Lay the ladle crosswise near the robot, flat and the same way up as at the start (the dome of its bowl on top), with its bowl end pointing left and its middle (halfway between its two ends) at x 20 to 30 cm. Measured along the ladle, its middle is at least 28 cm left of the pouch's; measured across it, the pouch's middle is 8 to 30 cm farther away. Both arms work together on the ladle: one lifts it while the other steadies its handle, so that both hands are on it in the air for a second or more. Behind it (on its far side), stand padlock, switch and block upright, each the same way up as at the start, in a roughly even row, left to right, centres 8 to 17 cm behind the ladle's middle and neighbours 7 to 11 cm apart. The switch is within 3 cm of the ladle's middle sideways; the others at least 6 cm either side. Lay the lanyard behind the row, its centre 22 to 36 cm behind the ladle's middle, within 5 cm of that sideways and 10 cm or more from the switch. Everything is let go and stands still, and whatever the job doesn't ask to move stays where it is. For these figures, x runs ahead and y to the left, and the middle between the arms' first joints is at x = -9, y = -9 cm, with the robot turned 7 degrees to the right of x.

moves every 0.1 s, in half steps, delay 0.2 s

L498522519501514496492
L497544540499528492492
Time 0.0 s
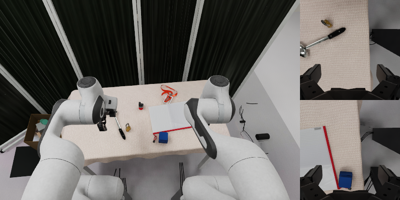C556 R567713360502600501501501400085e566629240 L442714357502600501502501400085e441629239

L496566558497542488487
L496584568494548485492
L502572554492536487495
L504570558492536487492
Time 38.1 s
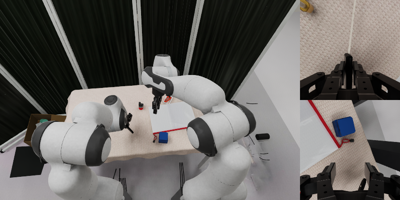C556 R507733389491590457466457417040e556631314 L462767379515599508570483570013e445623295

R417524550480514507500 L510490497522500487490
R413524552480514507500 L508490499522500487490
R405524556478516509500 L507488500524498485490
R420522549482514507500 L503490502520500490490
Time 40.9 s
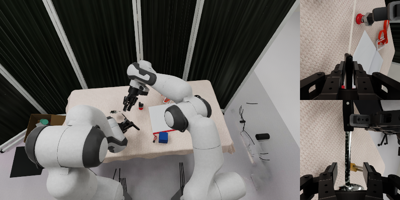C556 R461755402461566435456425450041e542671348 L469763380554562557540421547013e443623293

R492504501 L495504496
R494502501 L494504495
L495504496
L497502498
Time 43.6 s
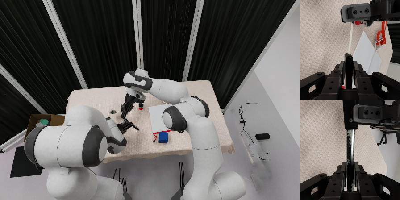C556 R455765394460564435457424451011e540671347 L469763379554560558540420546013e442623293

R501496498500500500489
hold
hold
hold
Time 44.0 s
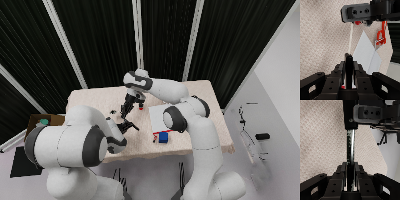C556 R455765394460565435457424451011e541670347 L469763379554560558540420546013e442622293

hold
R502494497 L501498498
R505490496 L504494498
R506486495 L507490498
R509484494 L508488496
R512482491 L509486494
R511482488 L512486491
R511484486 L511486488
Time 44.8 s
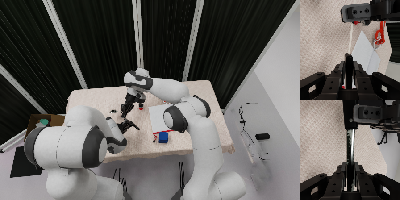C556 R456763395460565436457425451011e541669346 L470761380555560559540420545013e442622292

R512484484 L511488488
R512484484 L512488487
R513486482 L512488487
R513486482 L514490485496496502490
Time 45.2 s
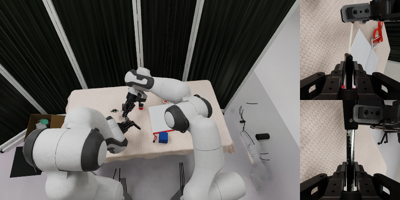C556 R458761395460565436457425450011e542666346 L472760379555559558540420544013e442622290

R515488481 L514490485496496502490
R515488481 L515492487496496502490
R516490482 L517492485496496502490
R516492482 L517494485496496502490
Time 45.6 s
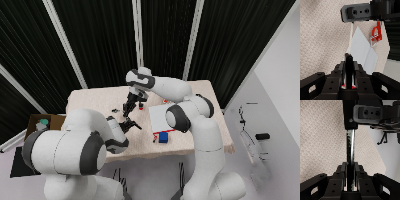C556 R460760394460565436457425451011e543664345 L474758379556560558540420544013e443622288

R516492482 L517496485496496502490
R515494484 L515496487496496502490
R513494482 L515498487496494502490
R509494484 L510498487497494500490
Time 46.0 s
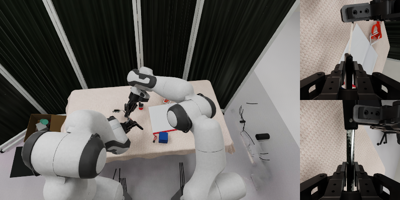C556 R462759393460565436457424451011e545663344 L476757378556560557540420545013e443621287

R505496486 L506498489
R501496488 L500500490
R498496489 L499500492
R498496489 L498500493
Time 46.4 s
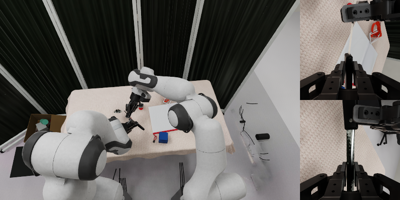C556 R463759392460565436457425451011e545661344 L477757377556560557540420545013e443621286

R497496490 L498500493
R499496492 L498500493
R498496493 L496500495
R498496496 L495500496
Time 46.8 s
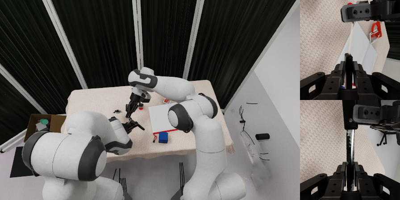C556 R463759392460565435457424451011e545661344 L478757377555560558539420546013e443621286

R498496499 L496500499
hold
hold
hold
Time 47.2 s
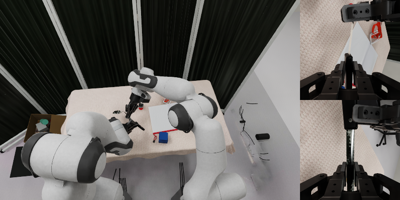C556 R463759391460565435458424451011e545661343 L478757376554561558539421546013e443621285

hold
L497502500499500502524
L497502500499500502524
L497502500499500502523
R500502507 L502500501500502500514
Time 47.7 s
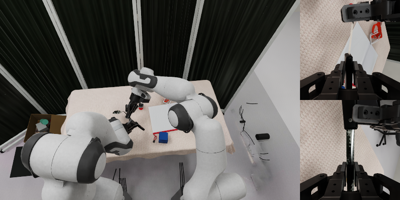C556 R463758390460564434458423452011e545661343 L477757376554561558539421547022e443621285

R499506512 L506498502501502498506
R499510514 L512498501
R499512514 L512498501
R498512513 L512498501
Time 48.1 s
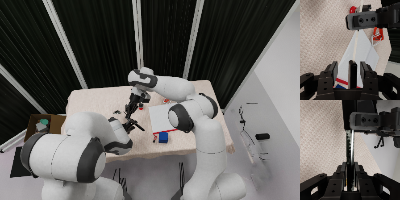C556 R463757389461563433458423452011e545660343 L476758376553562558539421548036e443621285

R496512512 L512498501
R497510508 L512498501
R496508505 L510498500
R498508503 L506500499
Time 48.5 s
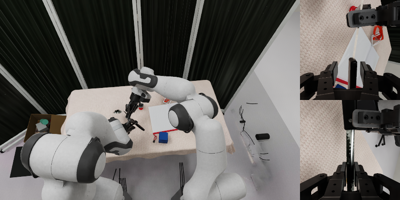C556 R463758391460564434457424452011e546660343 L477757376553561558539421547036e443621285

R497508500
R497506500
R497504500 L484488488
L468474476
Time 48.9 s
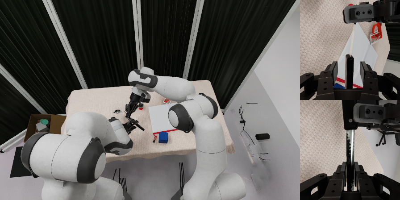C556 R463758391460564435457424452011e545661343 L477757376554561558539421546036e443621284

L443458469
L419442464
L407434464
L401434468497504508500
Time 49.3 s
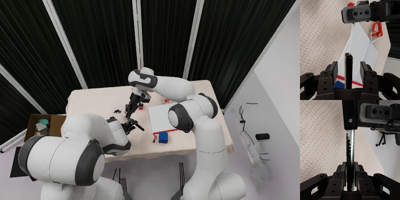C556 R463759391460564435457424452011e545661343 L474755375556561556541421546036e441621279

L403438469489516514500
R516502479505494496490 L405442473484524521507
R529502462509492494490 L406446479483526522507
R543500440517482491490 L405452486483528525508
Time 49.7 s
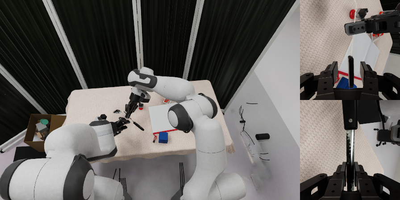C556 R463759391461565435457424451011e545660343 L462747372557567548549425545038e437621267

R555496421527476485490 L409456491483530525500
R562490409535472484490 L411462505483530525506
R565484401539470482490 L412468513485532526500
R560484392542468484490 L413476525485532526508
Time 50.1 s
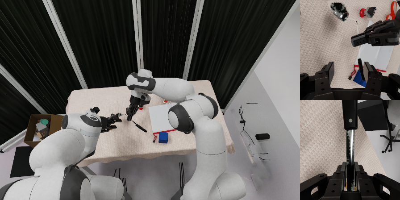C556 R467761386470572437459431440011e544655339 L449741370554578532567438541046e437622260

R555488388542468484490 L413486535485534526500
R536494389544470486490 L415496543484534528506
R520500392544470488490 L416504551485534529500
R501506403544470491490 L416508557487534530506
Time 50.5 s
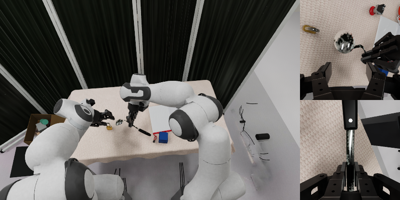C556 R469761374485585449467447422011e543644328 L437737373546587518581450530055e438621265

R489510412544470491490 L420510559489536532500
R480514424543470493490 L418510561491538531500
R475516433544472496490 L418510561491540531500
R469522449542474497490 L418508561494540531500
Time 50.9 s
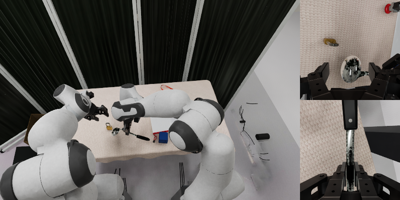C556 R463763362495594467481466408011e540637317 L427738380533594507592466517061e437621277

R469528459543474500490 L417508560496540532500
R476544472536480499490 L420506559500538530500
R486554482527486501490 L425504556499536527500
R498554493517494501490 L436502547501528521500
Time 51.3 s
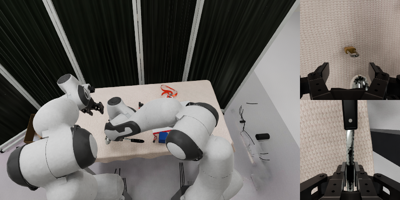C556 R453767355498599487497487401011e535636313 L416740388518598500598482499061e436622287

R509554502510500500490 L442500544503526520500
R516550505506504499490 L447500540504522518500
R520542507 L451500538507520518500
R519534505 L457498537508518516500
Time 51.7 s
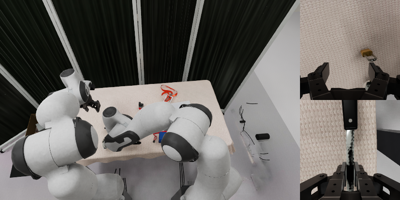C556 R450774354498600493502493400011e532638313 L409741392508600497599492486061e435623293

R516528502 L463498532508514513500
R514518501 L469498527506510509500
R514518501 L474496521505506506500
R513518502 L479496517505504504500
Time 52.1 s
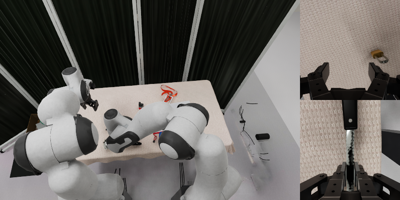C556 R450778354498600493501493400011e530640315 L406741395502600498598498479061e435623295

R515522504 L482496514505504504500
R515524504 L482494514505504504500
R515520504 L485494513505502504500
R515514504 L486496512
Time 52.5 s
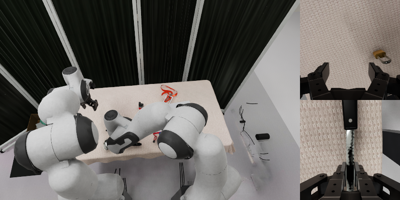C556 R450780354498600493501494400011e529641315 L405741396501600498597498478061e435624296

R514508505 L491498508
R514504505 L495500504
R512502504
R510502500
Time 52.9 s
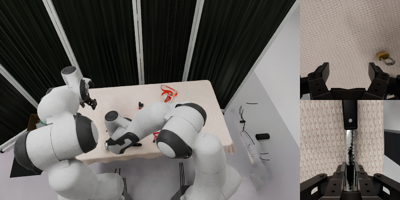C556 R451781354498600494500494400011e529642316 L403741398500600500597500477061e435624296

R510500497
R508500496
R506500495
R505498496
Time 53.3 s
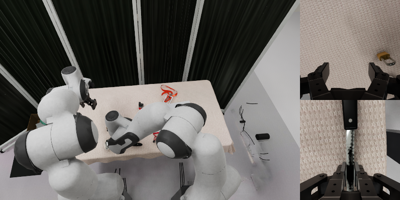C556 R452782355498600494499494400011e529642316 L403741398500600500597500477061e435624297

R505498496
R504496498
R503496500
R503494500
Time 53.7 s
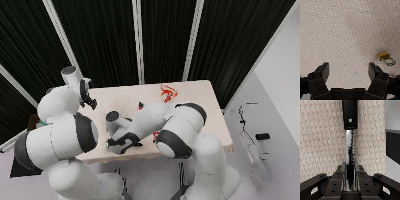C556 R452782354498600494499494400011e529641316 L403741398500600500597500477061e435624297

R502494501
R502494501
R502494501
hold
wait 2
